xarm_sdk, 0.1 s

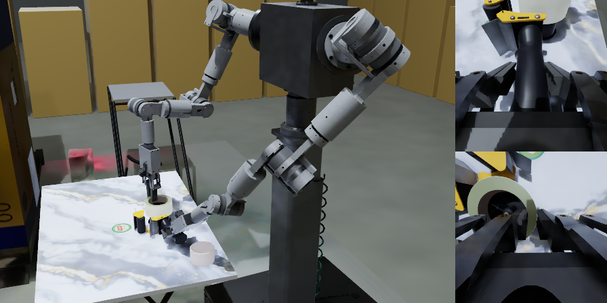R 490 -332 95, -1 -1 -100, 25 -97 1, 14. L 473 -141 26, 17 -75 -64, -97 -23 0, 44. Base. Camera 913 1364 908, -38 -86 -34, -92 40 0
right.set_servo_cartesian([490.4, -332.5, 94.7, 179.7, 0.7, 14.4])
right.set_gripper_position(164)
left.set_servo_cartesian([473.2, -140.9, 25.5, 179.9, -50.1, -76.9])
left.set_gripper_position(500)
base.move(0.0, 0.0, 0.0)

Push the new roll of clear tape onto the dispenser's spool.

right.set_servo_cartesian([490.9, -332.2, 92.4, 179.6, 0.7, 14.4])
right.set_gripper_position(0)
left.set_servo_cartesian([473.0, -141.0, 25.6, 179.9, -50.0, -76.9])
left.set_gripper_position(0)
